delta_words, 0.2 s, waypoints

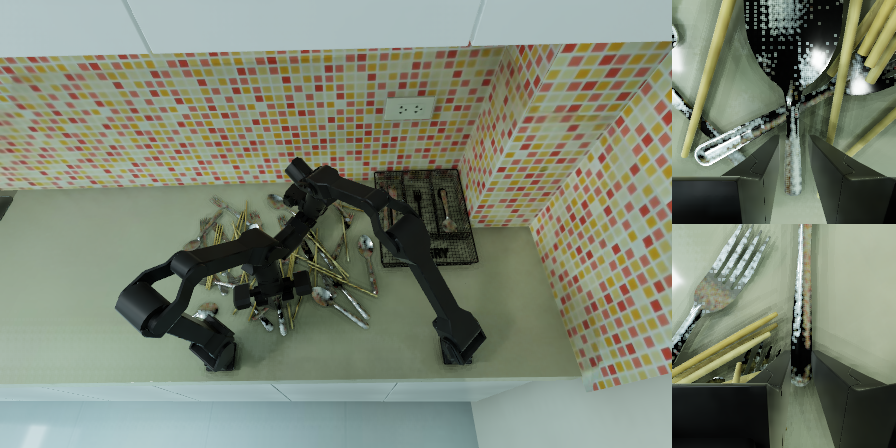R -107 882 572, -25 95 16, 55 1 84, 12. L -173 879 311, 5 98 -21, 97 0 23, 19. Camera 896, -2 84 53, 100 3 0

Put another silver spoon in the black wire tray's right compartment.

R close 9 L down 1 tipaway 0 close 7
